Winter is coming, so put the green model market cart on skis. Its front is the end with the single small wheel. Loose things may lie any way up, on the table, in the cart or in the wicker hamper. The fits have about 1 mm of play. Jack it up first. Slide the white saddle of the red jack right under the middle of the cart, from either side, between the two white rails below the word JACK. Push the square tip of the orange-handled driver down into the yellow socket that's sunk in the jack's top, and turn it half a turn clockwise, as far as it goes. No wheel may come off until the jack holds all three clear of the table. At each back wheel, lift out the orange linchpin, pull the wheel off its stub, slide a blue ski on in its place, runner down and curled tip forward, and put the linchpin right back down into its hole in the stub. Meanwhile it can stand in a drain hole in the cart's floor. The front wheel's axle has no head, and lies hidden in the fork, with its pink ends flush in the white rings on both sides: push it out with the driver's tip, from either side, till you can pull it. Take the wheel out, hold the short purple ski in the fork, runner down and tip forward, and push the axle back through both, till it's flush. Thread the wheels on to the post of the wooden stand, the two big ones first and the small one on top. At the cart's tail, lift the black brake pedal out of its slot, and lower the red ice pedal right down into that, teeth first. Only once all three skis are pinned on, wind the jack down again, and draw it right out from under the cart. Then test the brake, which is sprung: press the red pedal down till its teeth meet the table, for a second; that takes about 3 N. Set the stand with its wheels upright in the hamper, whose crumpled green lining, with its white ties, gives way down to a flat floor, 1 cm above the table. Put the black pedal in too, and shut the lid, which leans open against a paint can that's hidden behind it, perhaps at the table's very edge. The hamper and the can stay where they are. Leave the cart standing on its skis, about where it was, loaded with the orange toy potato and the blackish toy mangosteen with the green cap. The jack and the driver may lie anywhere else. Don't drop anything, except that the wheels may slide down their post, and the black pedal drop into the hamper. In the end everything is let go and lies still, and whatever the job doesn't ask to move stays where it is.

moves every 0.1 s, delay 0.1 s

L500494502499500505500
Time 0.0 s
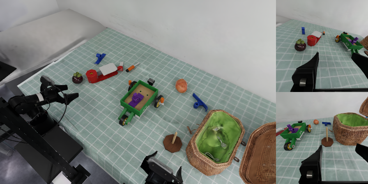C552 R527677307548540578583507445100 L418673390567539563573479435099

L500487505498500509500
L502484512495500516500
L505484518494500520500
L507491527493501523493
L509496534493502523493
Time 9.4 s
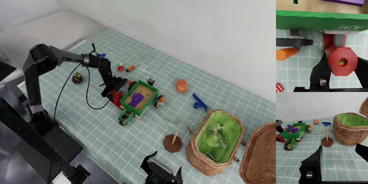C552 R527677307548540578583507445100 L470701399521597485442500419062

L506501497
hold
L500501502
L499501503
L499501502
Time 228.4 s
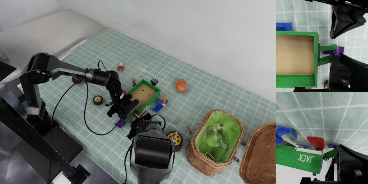C552 R492698357464578551434518427004 L481691365511599490434500424018

R499499494
R499499494
R500499496
R500499498
hold
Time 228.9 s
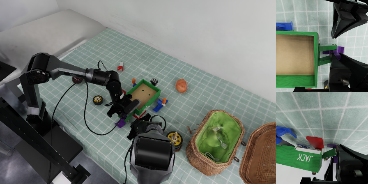C552 R492698356463578551435517426004 L481691365511599490434500424018

hold
hold
hold
L500500500499500500514
L500500500499500500512
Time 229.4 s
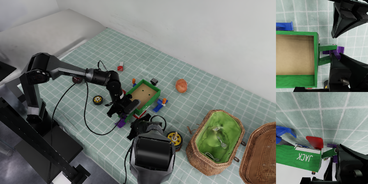C552 R492698355463578551435517426004 L481691365511599490434500424019

L500500500500500500508
hold
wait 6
L498488502
L497475504
R497493496503491495500 L497459508501497496500
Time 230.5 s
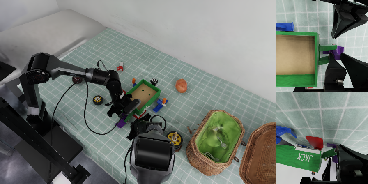C552 R492698355463578551435517426004 L481690365512599489434500425029

R494486493506482490500 L497450513503494492500
R491482491511468482500 L499441524505489485500
R488481492514458476500 L501435532506485480500
R487481494517451472505 L502432539507484477500
R487482496518448470505 L504431542508484475500
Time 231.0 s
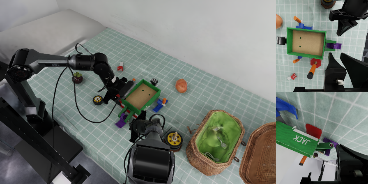C552 R490692352461580546470536412005 L480667372529596496445513418029

R488484498518447469509 L505432546509484475500
R489484500519447468507 L505433550509484475500
R490484502519447468510 L506440554509481473500
R490484504519447468508 L507446556509479471500
R489484507518447468511 L507468544507482475500
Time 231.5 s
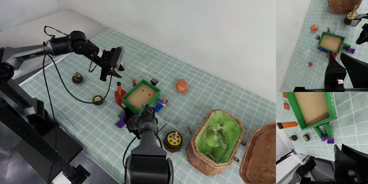C552 R486686351465586538552552432019 L482641391559579517474538411029

R488484508518447469508 L505489531505487481500
R485483511518446469512 L503501516502493490500
R483484513518446468509 L503502507501497495500
R481485516518446468513 L502498503501498497500
R479488518517447468509 L501498503501499497500
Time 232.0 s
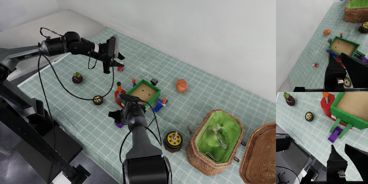C552 R480680353475590536597526502038 L483636401569566529494545411029

R476493521516447468513 L501498503
R474496523516447467510 L501498502
R472499525516447467514 L501498501
R471501527517447467510
R471503530517447468510
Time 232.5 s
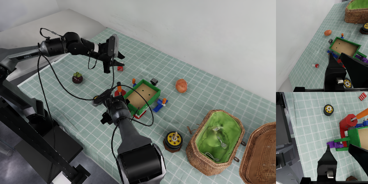C552 R472679360488591540569478569061 L483636401570565530496546411029

R470504533518447468507
R469505534518447468500
R469506533518448467500
R469506532517448467500
R469507531517448466500
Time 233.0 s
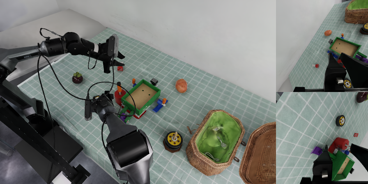C552 R463682372496585552490448585069 L483636401570564530496546411029

R469508530516447466500
R468509528516447465500
R467510526515447465500
R467511524515448465500
R467513522514449466500
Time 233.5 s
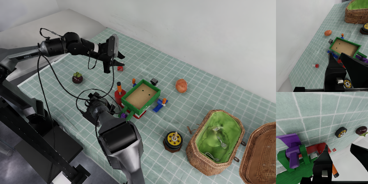C552 R455688382495577564417461540069 L483636401570564530496546411029

R468516521514450466500
R472517519511459472500
R477517516508468479500
R483511510505481489500
R487505505503490496500
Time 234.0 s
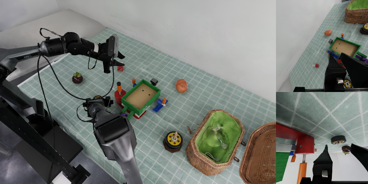C552 R447695390487572569401498484069 L483636401570564530496546411029

R490501503501495500500
R491499502500497501500
R491500501500497502500
R492501500
R493501500
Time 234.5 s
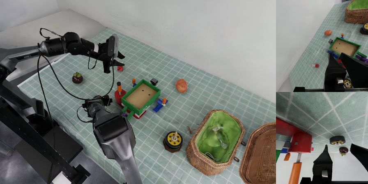C552 R446695391485571569402501478069 L483636401570564530496546411029

R496500500
R498500500
R499500500
hold
hold
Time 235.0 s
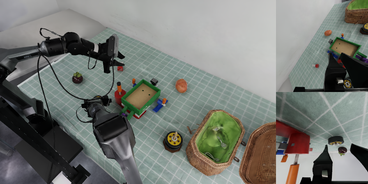C552 R445696391483571569403500477069 L483636401570564530496546411029

R498508508
R496516516
R494521520
R496522521
R499513514
R501505507
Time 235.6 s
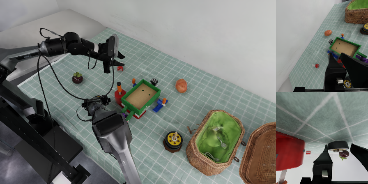C552 R442703397483571568403500476069 L483636401570564530496546411029

R502500503
R502499502
R502499502
R502499501
R502500501
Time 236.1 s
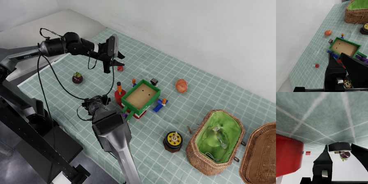C552 R442703398483571569403500476069 L483636401570564530496546411029

hold
hold
R500500500500499500477
R500500500500499500477
R500500500500499500489
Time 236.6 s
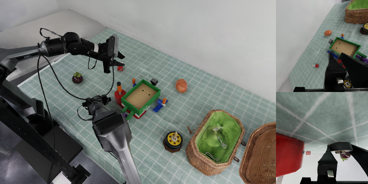C552 R442703398483571569403500476057 L483636401570564530496546411029

R500500500500500500492
R500500499500500500492
R500500499500500500492
R499491499
R498483498
R513466490499508501490
R528450484499517502490
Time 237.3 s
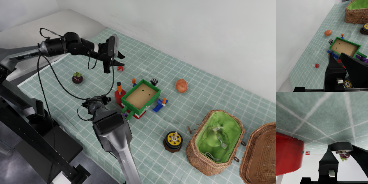C552 R442702397483572568403499476056 L483636401570564530496546411029

R547446475499524502490
R558451467498526501490
R563459462497526500490
R565464460498525500490
R568467460499524499490
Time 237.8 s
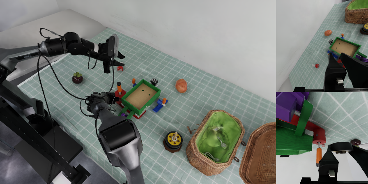C552 R461682387502572569400497506056 L483636401570564530496546411029

R570470460499523498490
R571473459499522498490
R571476458499522498490
R571480457500522498490
R571483456500522497490
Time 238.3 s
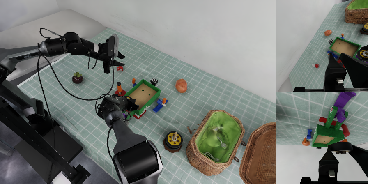C552 R488669371523573565406499535056 L483636401570564530496546411029

R572487455500522497490
R572489455499523497490
R571493453499525498490
R570496452500527498490
R568502451500530499490
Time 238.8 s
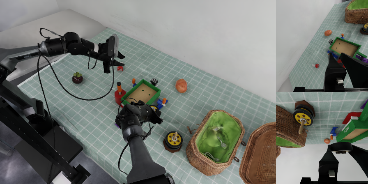C552 R517664354544572554422501563056 L483636401570564530496546411029

R565506451501532499490
R550511461501526499490
R536514471502519499490
R520509484501511499490
R510503493501505499490
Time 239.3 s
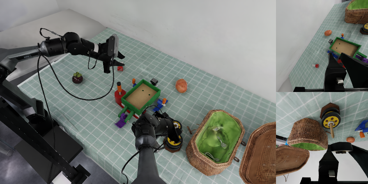C552 R538669338560572535450500586056 L483636401570564530496546411029

R504499498
R503499499
R502499499
R502499499
R502499499
hold
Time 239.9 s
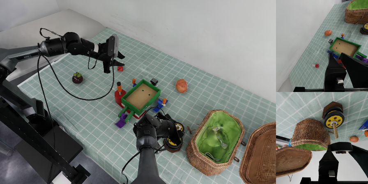C552 R540669337561572534452499588056 L483636401570564530496546411029

hold
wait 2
R501501500
R501504499499500500490
R501507499
R500510500
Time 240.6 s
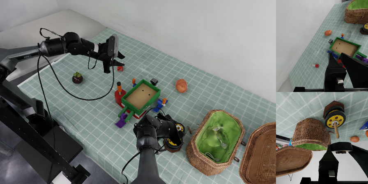C552 R541670336562571533452500588056 L483636401570564530496546411029

R500508501
R500506501
R499504501
R499504501
R499504500
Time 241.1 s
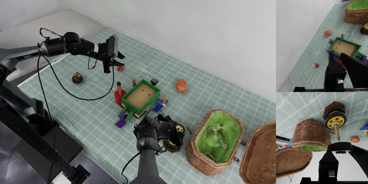C552 R541671336562571534452500588056 L483636401570564530496546411029

R499503501
R499502501
hold
hold
hold
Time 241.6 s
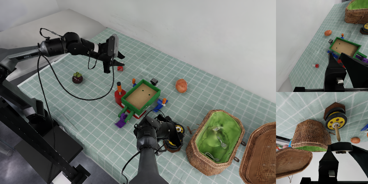C552 R541672336562572533452501588056 L483636401570564530496546411029

hold
R500501501
R499503501
R499504501500499501490
R500504500
R500504499
R500505499
R500506499
